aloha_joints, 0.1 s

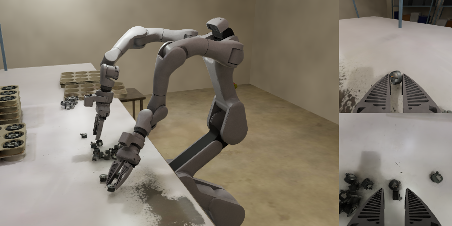R joints 31 -24 -120 -75 162 -34 -52, 475 -88 70, 25 -1 -97, 1 -100 1, 57. L joints -36 3 169 -104 157 -60 22, 499 383 47, 62 56 -55, 67 -75 0, 31. Base. Camera 750 1663 820, -34 -88 -34, -93 36 0
[-0.636, 0.059, 2.948, -1.808, 2.746, -1.055, 0.383, 0.26, 0.536, -0.412, -2.089, -1.307, 2.821, -0.586, -0.910, 0.47, 0.000, 0.000, 0.000]

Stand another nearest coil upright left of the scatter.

[-0.584, 0.056, 2.950, -1.764, 2.752, -1.055, 0.375, 0.15, 0.542, -0.411, -2.090, -1.307, 2.823, -0.584, -0.907, 0.48, 0.000, 0.000, 0.000]
